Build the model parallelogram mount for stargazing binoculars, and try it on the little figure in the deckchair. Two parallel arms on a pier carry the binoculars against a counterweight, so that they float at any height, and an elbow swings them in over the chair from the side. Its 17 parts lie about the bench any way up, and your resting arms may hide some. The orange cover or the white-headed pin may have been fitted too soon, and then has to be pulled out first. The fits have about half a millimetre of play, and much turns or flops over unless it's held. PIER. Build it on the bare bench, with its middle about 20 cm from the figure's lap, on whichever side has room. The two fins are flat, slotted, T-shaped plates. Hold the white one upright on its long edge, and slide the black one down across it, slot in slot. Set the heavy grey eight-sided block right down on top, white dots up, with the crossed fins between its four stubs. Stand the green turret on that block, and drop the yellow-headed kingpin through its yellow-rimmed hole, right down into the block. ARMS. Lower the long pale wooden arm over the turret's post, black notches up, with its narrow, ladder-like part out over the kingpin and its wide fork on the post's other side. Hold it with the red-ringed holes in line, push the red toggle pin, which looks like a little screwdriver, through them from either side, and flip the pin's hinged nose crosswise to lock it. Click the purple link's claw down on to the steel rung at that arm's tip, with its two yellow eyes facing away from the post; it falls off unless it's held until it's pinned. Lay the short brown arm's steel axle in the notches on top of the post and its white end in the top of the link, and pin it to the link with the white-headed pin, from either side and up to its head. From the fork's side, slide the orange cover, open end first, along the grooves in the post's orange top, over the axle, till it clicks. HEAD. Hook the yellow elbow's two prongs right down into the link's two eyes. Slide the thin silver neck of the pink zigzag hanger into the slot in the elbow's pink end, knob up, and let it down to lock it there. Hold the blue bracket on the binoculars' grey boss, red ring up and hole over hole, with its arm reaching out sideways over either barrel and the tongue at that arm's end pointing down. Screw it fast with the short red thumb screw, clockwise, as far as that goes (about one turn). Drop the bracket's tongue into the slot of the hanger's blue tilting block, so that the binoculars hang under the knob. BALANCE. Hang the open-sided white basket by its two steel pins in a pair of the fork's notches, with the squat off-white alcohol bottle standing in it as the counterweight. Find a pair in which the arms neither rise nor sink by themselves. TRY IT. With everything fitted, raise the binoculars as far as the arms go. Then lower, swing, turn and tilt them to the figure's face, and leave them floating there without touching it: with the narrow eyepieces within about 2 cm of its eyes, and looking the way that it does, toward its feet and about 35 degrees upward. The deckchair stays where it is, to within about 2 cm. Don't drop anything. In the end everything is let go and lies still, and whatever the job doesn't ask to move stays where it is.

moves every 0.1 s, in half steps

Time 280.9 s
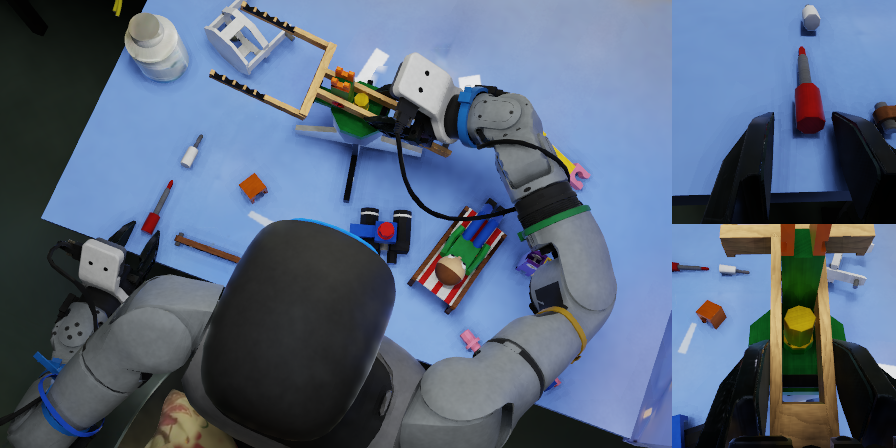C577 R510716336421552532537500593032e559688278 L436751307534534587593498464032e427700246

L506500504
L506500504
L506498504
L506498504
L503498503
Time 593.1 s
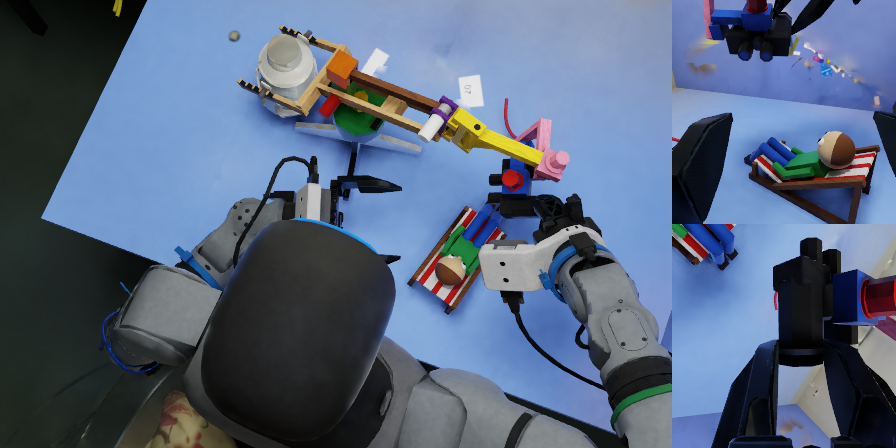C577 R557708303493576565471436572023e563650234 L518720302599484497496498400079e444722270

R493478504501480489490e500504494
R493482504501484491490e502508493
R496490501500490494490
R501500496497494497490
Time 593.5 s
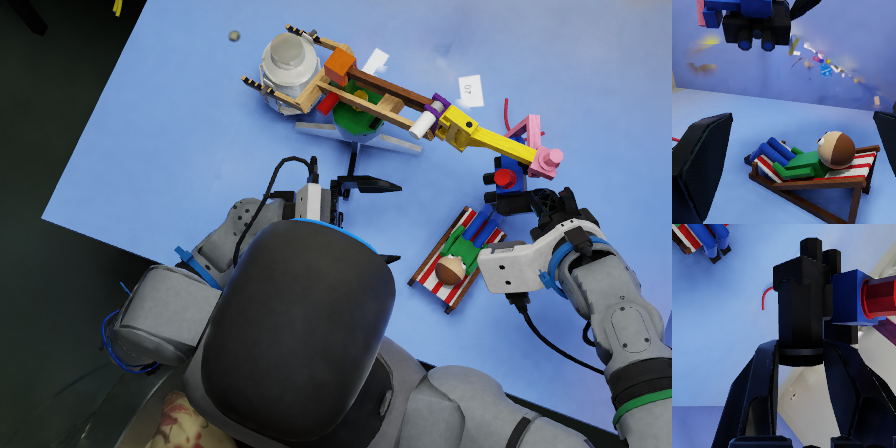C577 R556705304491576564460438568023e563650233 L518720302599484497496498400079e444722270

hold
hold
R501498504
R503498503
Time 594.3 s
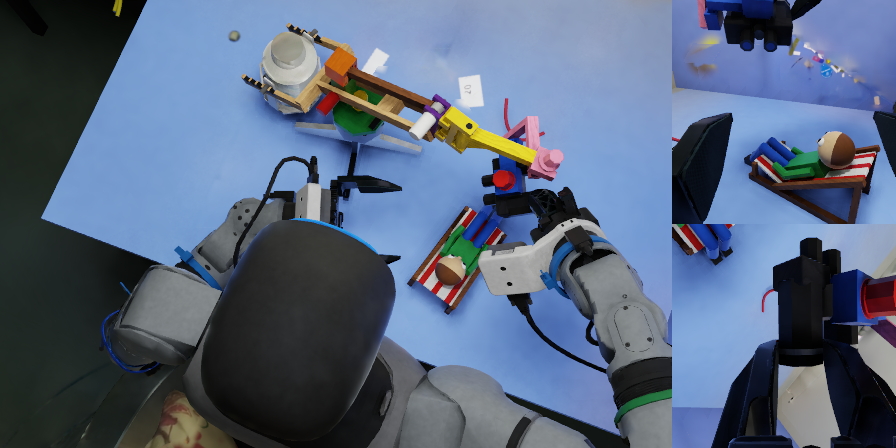C577 R555705304490576564459439567023e563650233 L518720302599484497496498400079e444722270

hold
hold
R502502506499498498490 L499504496502500506500
R506506511 L497508492501500510500
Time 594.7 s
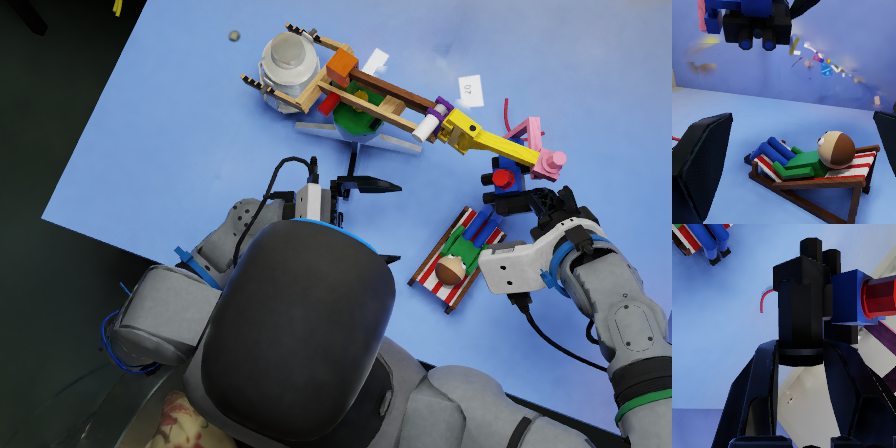C577 R555705305489576564459438567023e564651233 L518720301599485497497498400079e443721269

R511510520497494497490 L497516484501498521500
R517512524496492495490 L495522480501498527500
R519516530496488495490 L495522479502500529500
R520516533496486493490 L497520480503500527500
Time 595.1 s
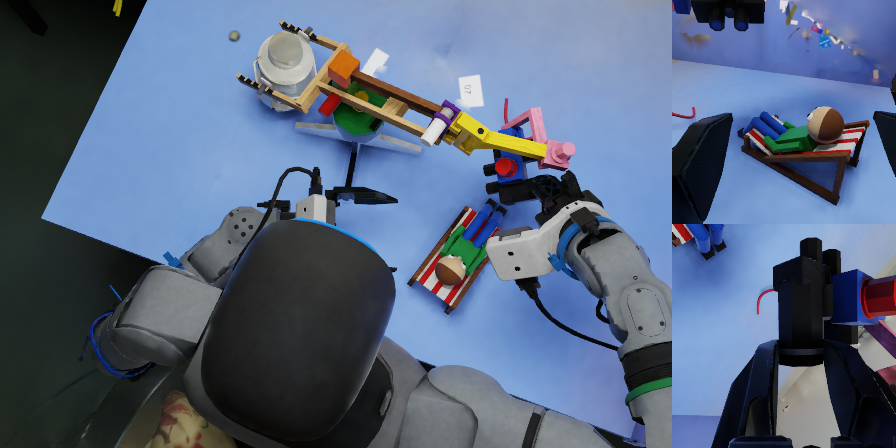C577 R557707309487577562455439565024e569660237 L517724298600500498498498400079e440720268

R514518529496484493490 L497516484503500520500
R510520524496482493490 L498512488501498516500
R502522512496480495490 L498506494501500508500
R496524506497478497490 L499504496
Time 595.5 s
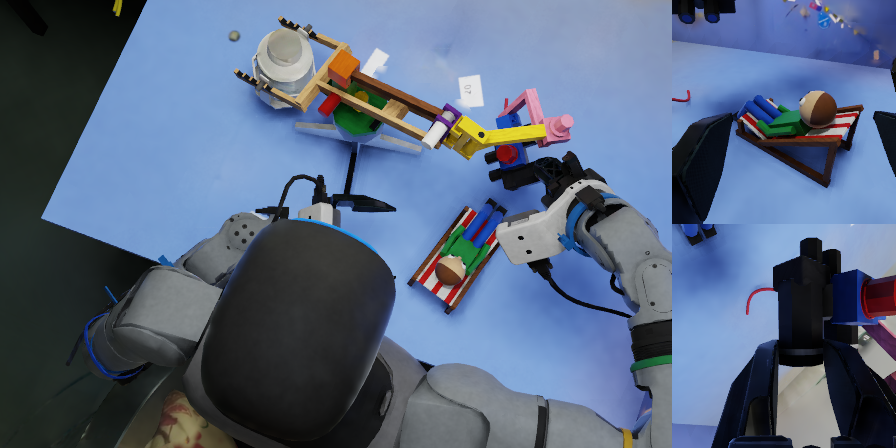C577 R559710314482578560447441561024e572668242 L517725297600508498498499400079e438719267

R491524492497474497490
R483520489499470498490
R483520481499466498490
R481522475500462500490
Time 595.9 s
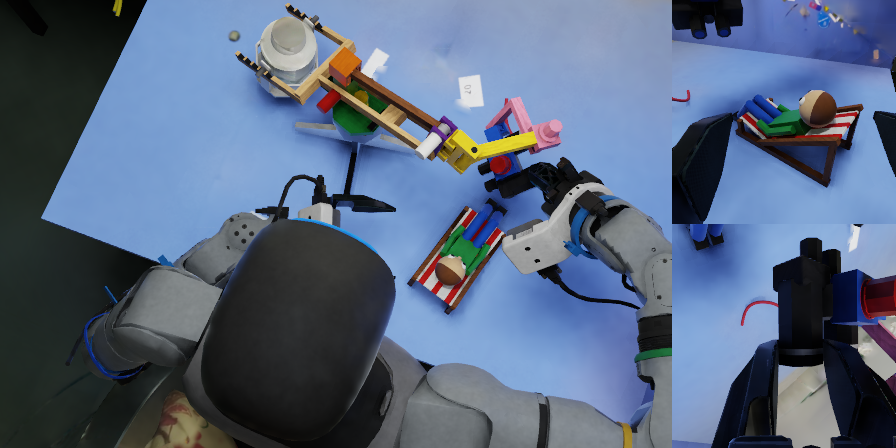C577 R557713313473577558438440551024e572670243 L517725297600508498498499400079e438719267

R481522469500460500490
R480522467501458502490
R480518467500458500490
R480518467500458500490
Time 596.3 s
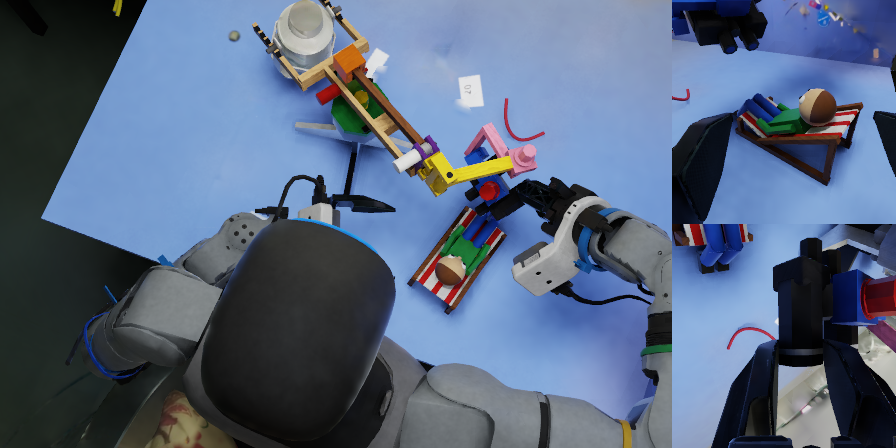C577 R554716309459575552429438534024e573672244 L517726297600508498498499400079e438719267

R475518464500460500490
R471516465500460500490
R472514467500464500490
R474512469500466500490
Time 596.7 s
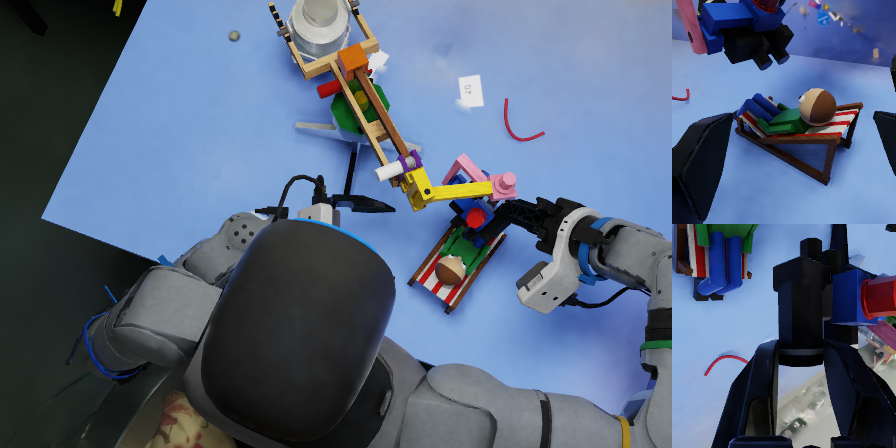C577 R550718304448574543424437517024e573674245 L517726296600508498498499400079e438719267

R478510474499472498490
R481510477499476498490
R483508482499482498490
R489506487500486500490
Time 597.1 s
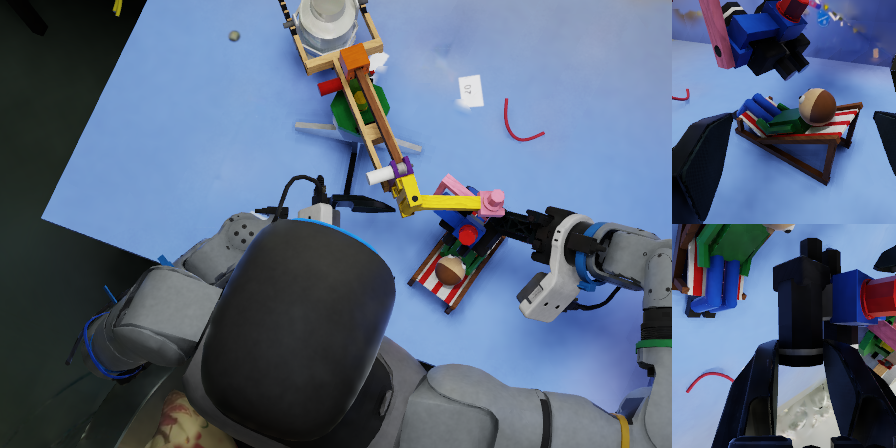C577 R547720301443574537423437508024e573676246 L517726296600508498498499400079e438719267

R490504491500490500490
R494502494
R496502495e499490498
R496500495
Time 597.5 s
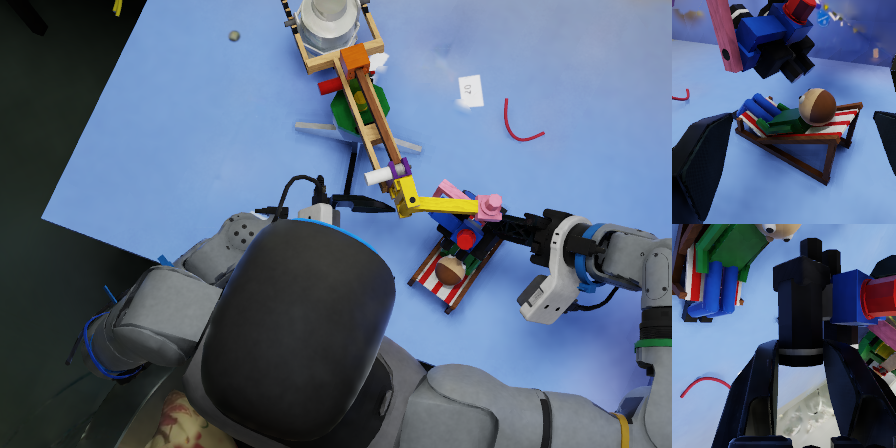C577 R547720300442573536423436505024e573676246 L517726296600508498498499400079e438719267

R496502495
R497500497
hold
hold
hold
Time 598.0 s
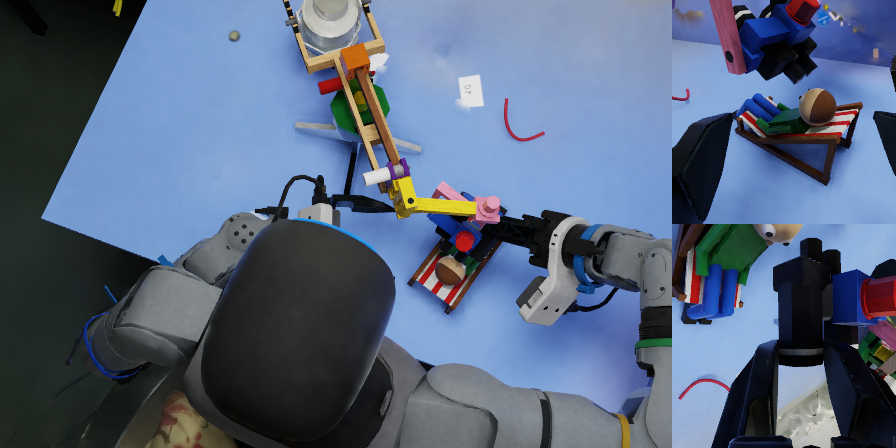C577 R546720300442574535423437505024e573675246 L517726296600508498498499400079e438719267

hold
hold
hold
R505502502
R511502502501498502490
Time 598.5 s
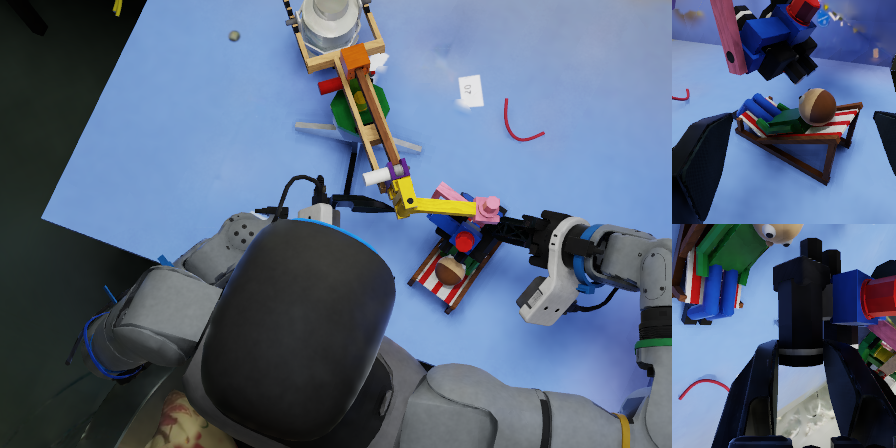C577 R547720300441573534423436505024e573675246 L517726296600508498498499400079e438719267

R520506502501496504490
R524510502501494504490
R524514502503496503490
R522514503
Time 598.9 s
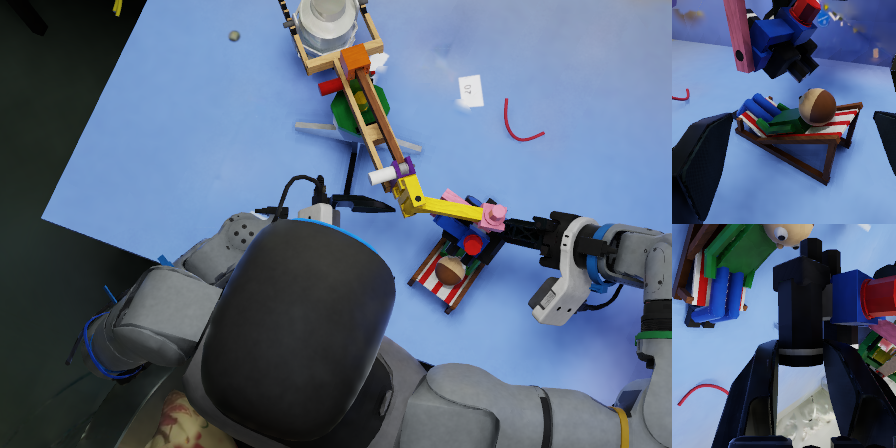C577 R549721299437571532425433502024e573677248 L517726296600508498498499400079e438719267

R520514504502498499490
R516512503
R511510502
R509506501
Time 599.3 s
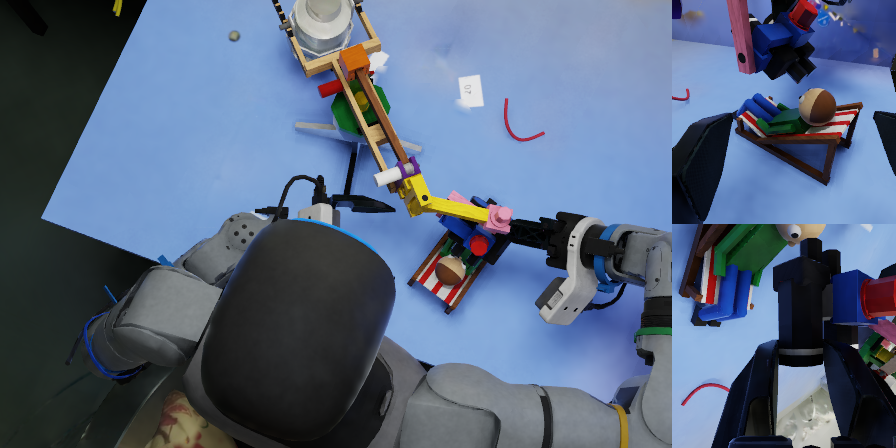C577 R550723300436570532426433500024e573678248 L517726296600508498498499400079e438719267

R505504502
R504502501
R504502501
R504502501
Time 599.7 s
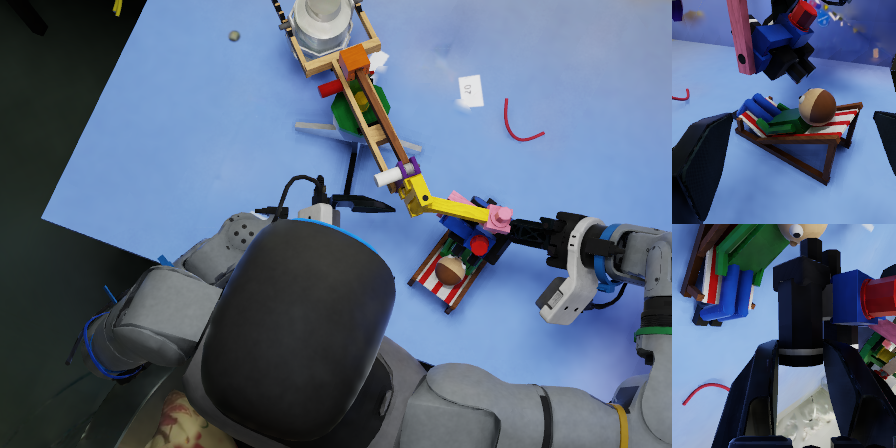C577 R551723300437570532426433500024e573678248 L517726296600508498498499400079e438719267

R503502501
hold
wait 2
R497504503
R494506506
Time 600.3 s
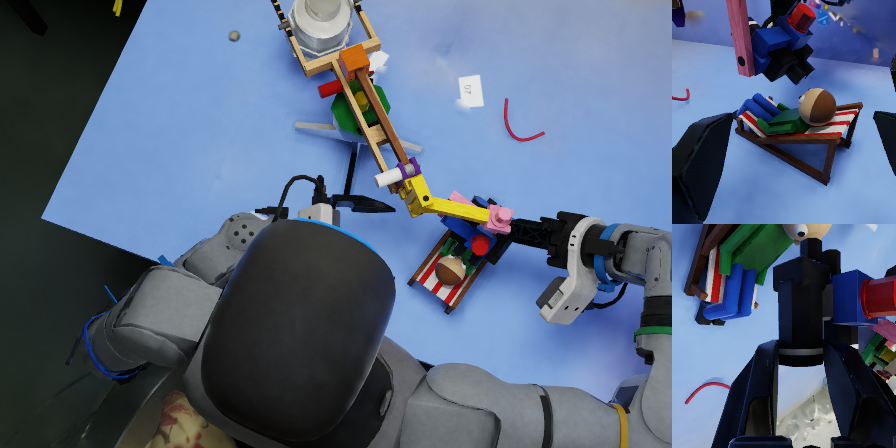C577 R551723300437571532425434501024e573678249 L517726296600508498498499400079e438719267

R492510507
R492508507
R493504504
R494500502
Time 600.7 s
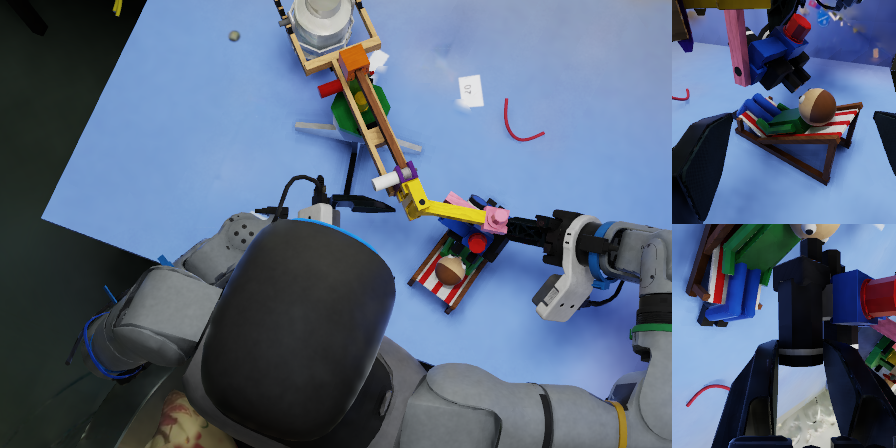C577 R551725301438572532424435501024e573679249 L517726296600508498498499400079e438719267

R494498502
R494498500
R494498500
R494498502
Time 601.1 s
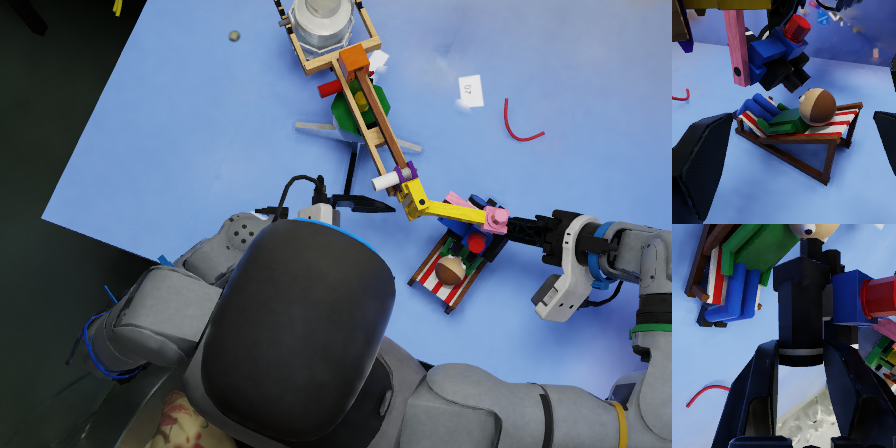C577 R550725301438572532425434501024e573679249 L517726296600508498498499400079e438719267

R496498501
hold
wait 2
R500498500500500500516
R500498500500500500516
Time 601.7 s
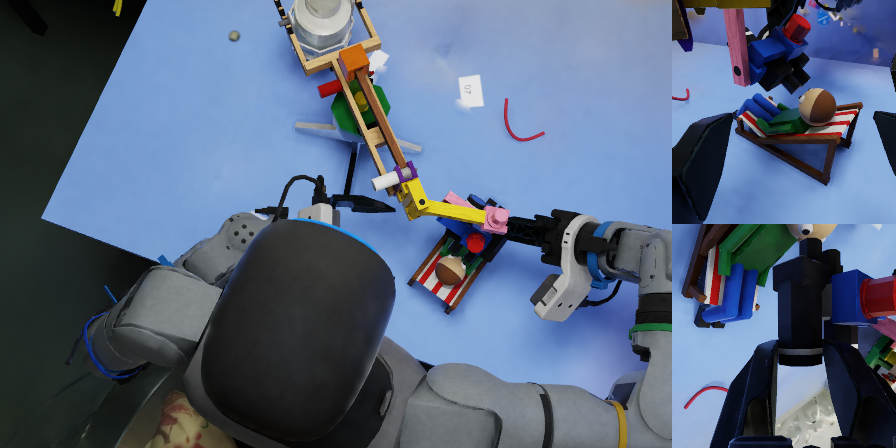C577 R550725301437571532425434501031e573679249 L517726296600508498498499400079e438719267

R500498500500500500514
hold
hold
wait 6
R503496497
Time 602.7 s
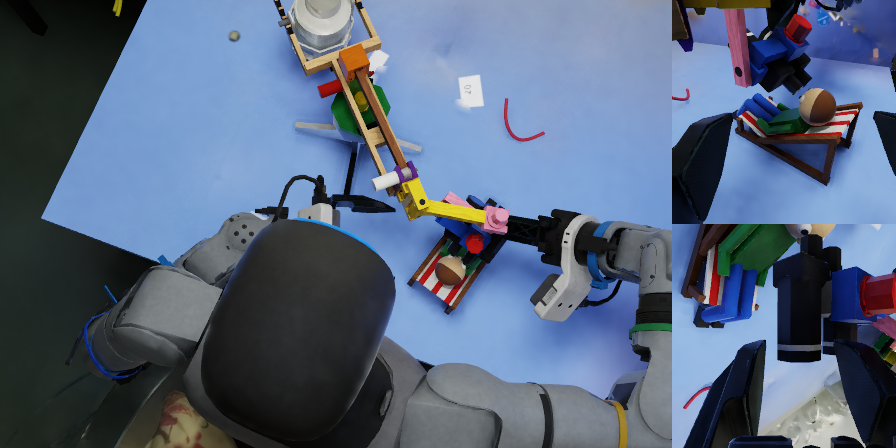C577 R550725301438571532425434501038e573679249 L517726296600508498498499400079e438719267

R508492491
R513486487
R513484483
R518484479
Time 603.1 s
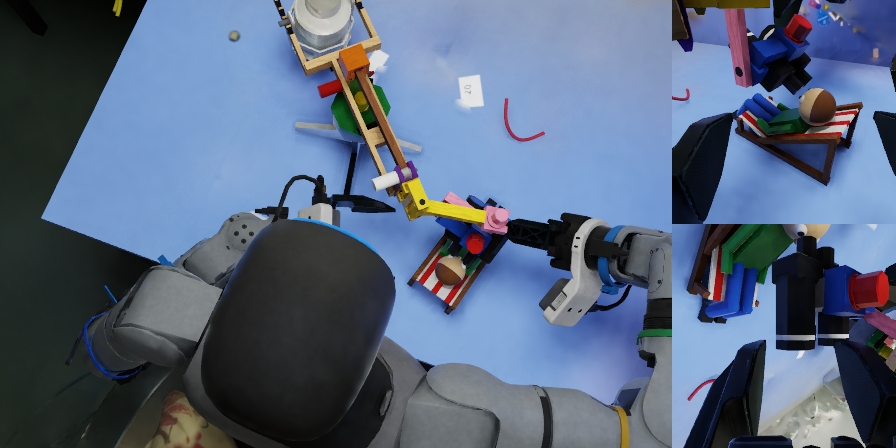C577 R552722299437571533425434501038e573676247 L517726296600508498498499400079e438719267

R519482475
R521482474
R521482476
R517486482
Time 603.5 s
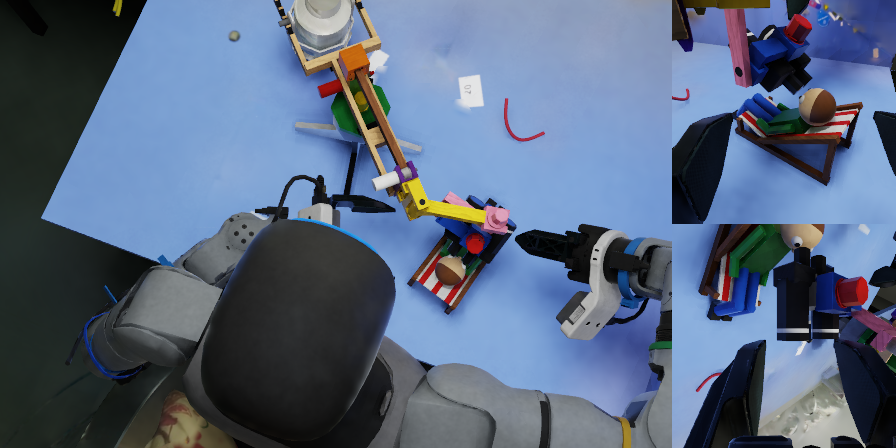C577 R555718295437571532425433501038e573673245 L517726296600508498498499400079e438719267

R513490487
R508498491
R504502494
R503504497
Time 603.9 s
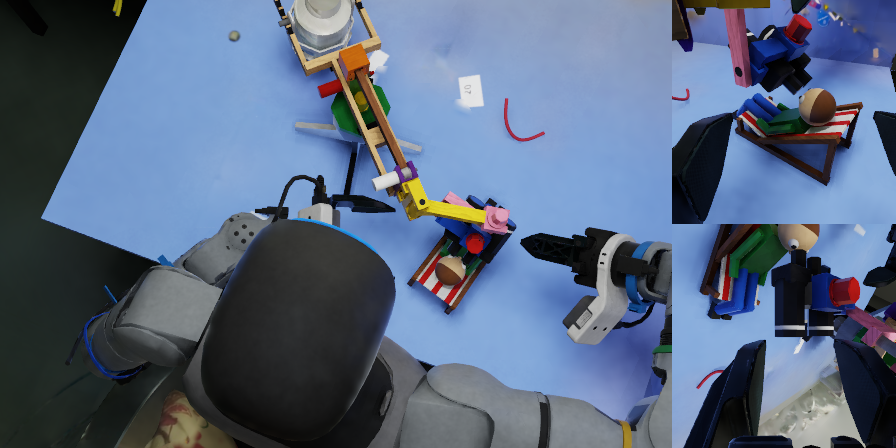C577 R556717294437570532426433501038e573672244 L517726296600508498498499400079e438719267

R503504497
R503504497
R503504497
R504502499
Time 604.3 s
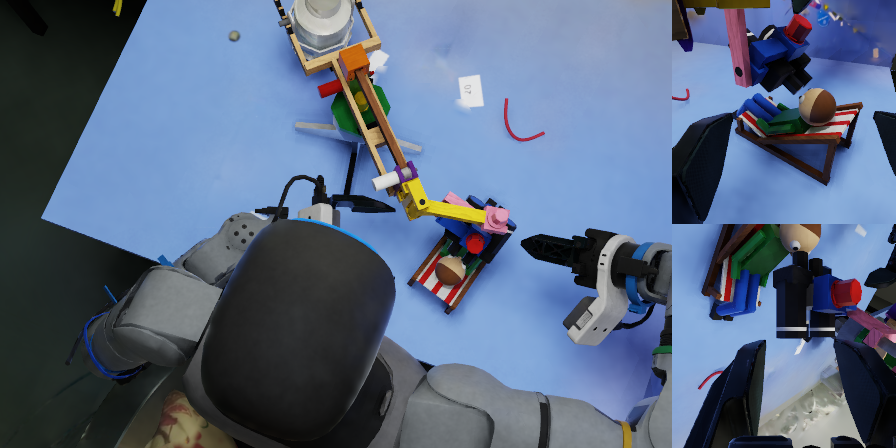C577 R556717294437571532426433501038e573672244 L517726296600508498498499400079e438719267

hold
hold
hold
hold
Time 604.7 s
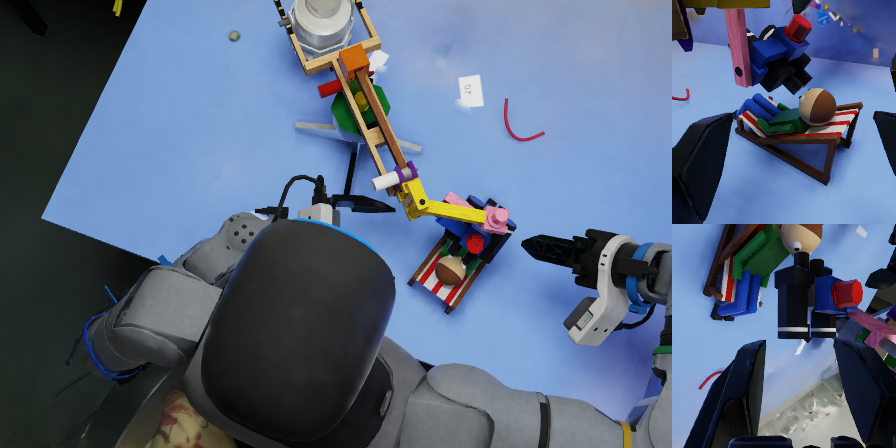C577 R556717294437571532425433501038e573672244 L517726296600508498498499400079e438719267

hold
hold
hold
hold
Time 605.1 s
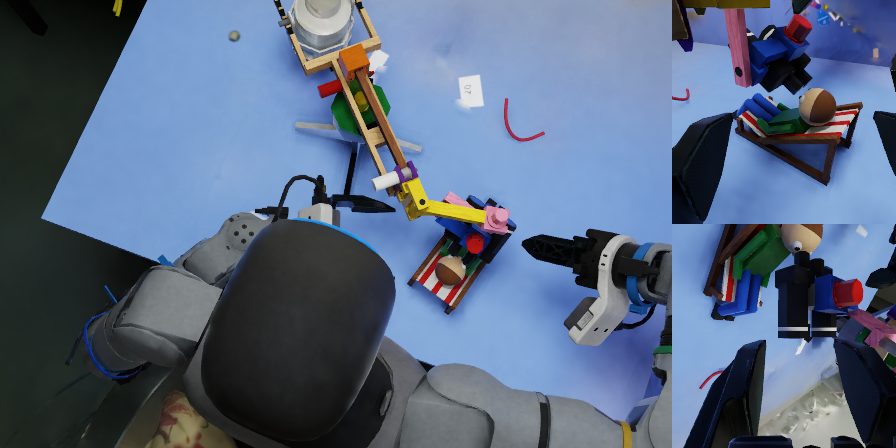C577 R557717294437571532425433501038e573672244 L517726296600508498498499400079e438719267

hold
hold
hold
hold
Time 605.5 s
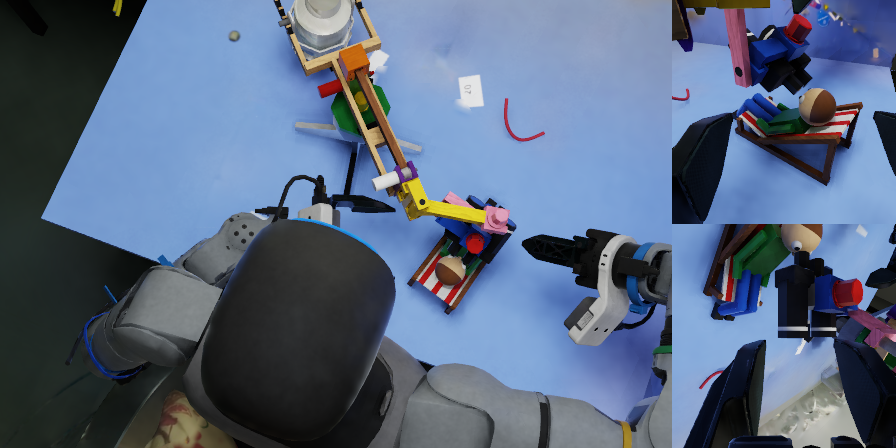C577 R557717294437571532425433501038e573672244 L517726296600508498498499400079e438719267

hold
hold
hold
hold
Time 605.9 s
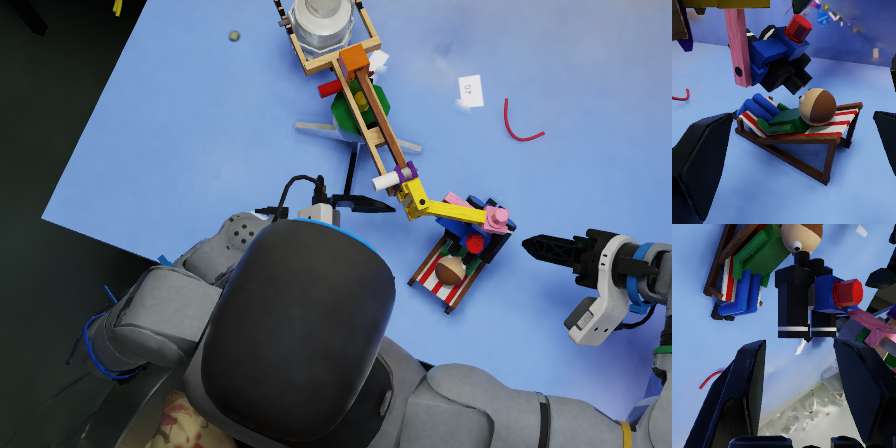C577 R557717294437571532425433501038e573672244 L517726296600508498498499400079e438719267

done
